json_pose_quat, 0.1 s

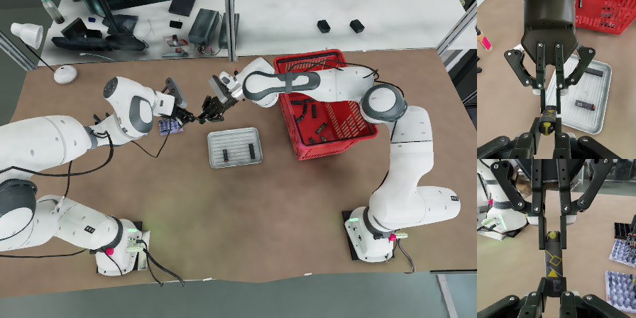R 432 154 228, -34 80 -50, 92 40 0, 19. L 416 191 272, 21 -51 -83, -92 -40 1, 20. Camera -175 15 1166, 41 -1 -91, -5 -100 -1
{"right": {"position": [0.432, 0.154, 0.228], "rotation": [0.418, -0.476, -0.723, -0.276], "gripper": 0.019}, "left": {"position": [0.416, 0.191, 0.272], "rotation": [0.163, 0.800, -0.525, 0.239], "gripper": 0.020}}

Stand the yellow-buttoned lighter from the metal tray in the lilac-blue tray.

{"right": {"position": [0.432, 0.152, 0.229], "rotation": [0.420, -0.477, -0.722, -0.272], "gripper": 0.037}, "left": {"position": [0.416, 0.195, 0.271], "rotation": [0.162, 0.806, -0.517, 0.237], "gripper": 0.000}}
